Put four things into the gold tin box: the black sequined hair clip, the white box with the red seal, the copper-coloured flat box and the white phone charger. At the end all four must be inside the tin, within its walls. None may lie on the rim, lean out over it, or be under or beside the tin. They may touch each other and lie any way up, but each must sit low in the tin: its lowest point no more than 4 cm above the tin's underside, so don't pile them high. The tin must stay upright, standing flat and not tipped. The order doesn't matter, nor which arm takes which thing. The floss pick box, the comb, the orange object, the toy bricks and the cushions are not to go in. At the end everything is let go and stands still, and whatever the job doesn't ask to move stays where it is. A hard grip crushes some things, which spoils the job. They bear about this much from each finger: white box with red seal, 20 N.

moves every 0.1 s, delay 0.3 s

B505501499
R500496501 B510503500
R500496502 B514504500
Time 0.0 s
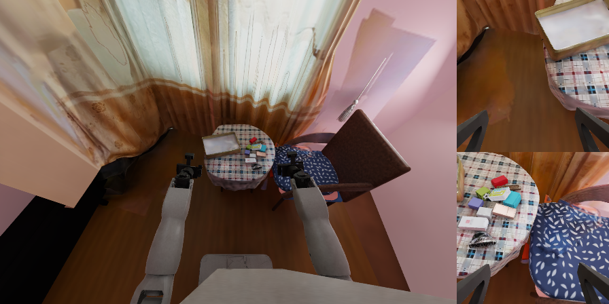C553 R583678368506559581599485503089e578650215 L442683366494563577599514497089e447650215 E500553

R500497501 B518505500
R500497501 B519506500
R500497501 B519506500
B519506500
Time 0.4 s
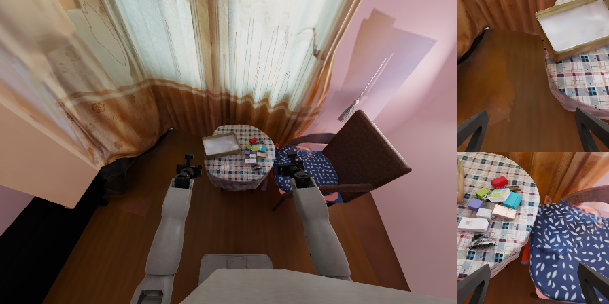C553 R585683363507559580599485502089e578656210 L444688362494563577599514496089e447656211 E500553

B520506500
B520506500
B520506500
B520506500
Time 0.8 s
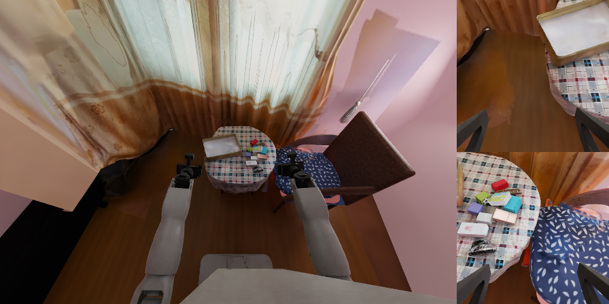C553 R588681365506559581599485503089e582653212 L447685363494563577599514497089e452653213 E500553

B519506500
B519506500
B519506500
B519506500
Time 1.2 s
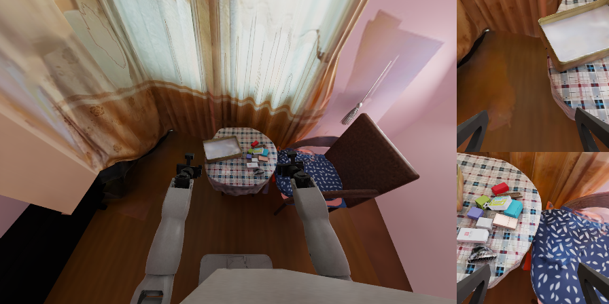C553 R590675367506559581599485503089e584647215 L449680366494563577599514496089e453647215 E500553

B520506500
B520506500
B520506500
B520506500
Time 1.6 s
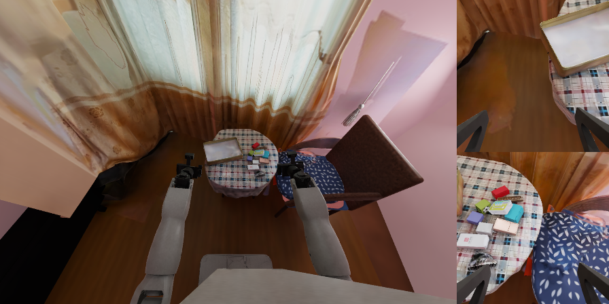C553 R583676364506559581599485503089e578648211 L442681362494563577599514497089e447648211 E500553

B520506500
B519506500
B519506500
B519506500
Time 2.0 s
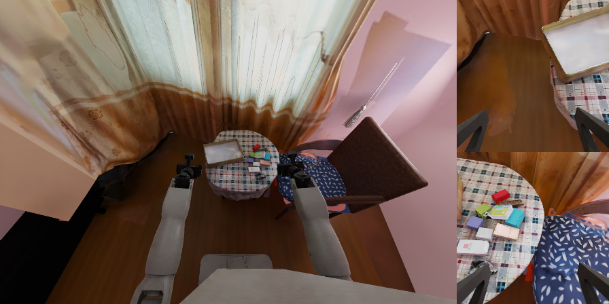C553 R587679366506559581599485503089e581652214 L445684364494563577599514497089e451652214 E500553

B519506500
B520506500
B520506500
B520506500
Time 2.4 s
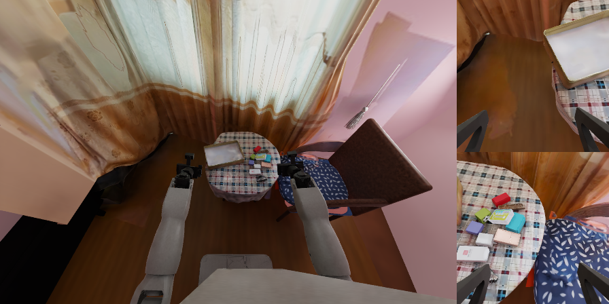C553 R582678364507559581599485502089e575650212 L441682364495563577599514496089e445650213 E500553

B520506500
B519506500
B519506500
B519506500
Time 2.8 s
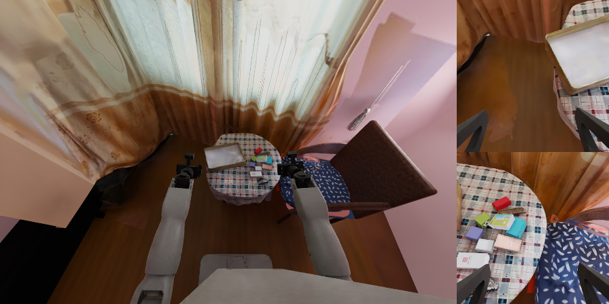C553 R589678367507559581599485503089e582651214 L448683366494563577599514496089e452651215 E500553

B520506500
B520506500
B520506500
B520506500
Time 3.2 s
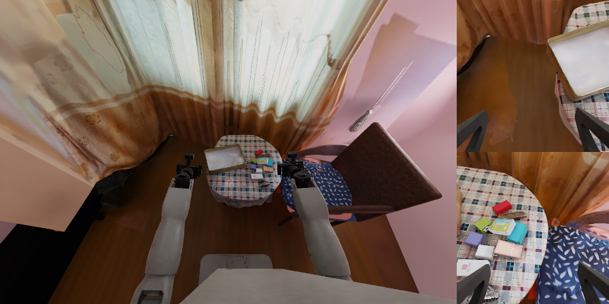C553 R587680365506559581599485503089e581652213 L445685364494563577599514497089e450653213 E500553

B519506500
B519506500
B519506500
B520506500
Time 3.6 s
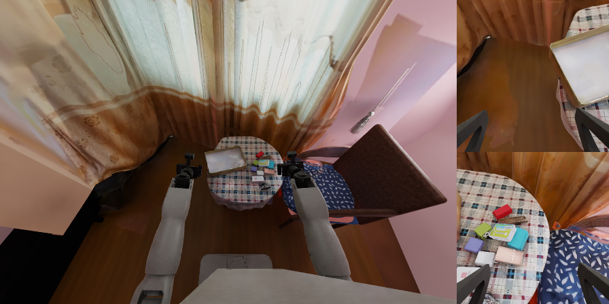C553 R585680363507559580599485502089e578653211 L444685363495563577599514496089e448653213 E500553

B520506500
B520506500
B520506500
B519506500
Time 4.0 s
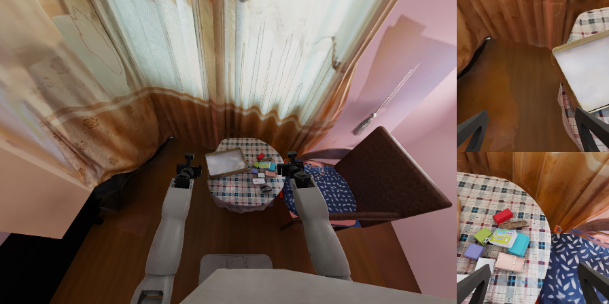C553 R587681362507559581599485502089e580653210 L446686362495563577599514496089e450654211 E500553

B519506500
B519506500
B520505500
B520505500
